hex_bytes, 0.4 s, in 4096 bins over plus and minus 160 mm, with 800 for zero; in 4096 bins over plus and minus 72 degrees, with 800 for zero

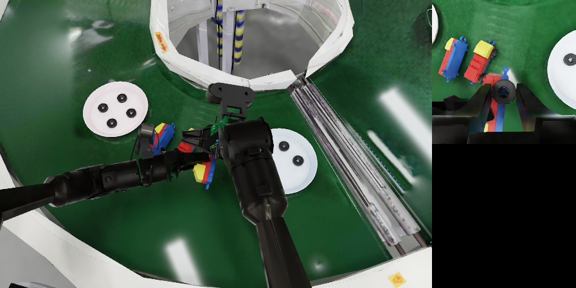R 0 578 277, -15 89 43, 98 19 -7, 27. L -30 617 254, 95 15 26, -19 97 13, 31. Camera 748, -1 90 43, 100 1 0

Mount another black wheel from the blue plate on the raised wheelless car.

7CE7FF88F7F57E6801FFF800800800800800800FFF
